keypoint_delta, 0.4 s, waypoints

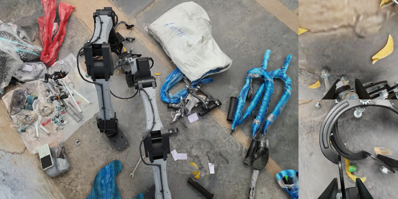R -96 1005 404, -46 78 43, 87 29 41, 20. L -166 1016 547, 14 98 -17, 77 0 63, 16. Camera 1068, 0 96 27, 100 0 0

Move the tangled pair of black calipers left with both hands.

R500499502479491493521505513 L500499500517500513480499483
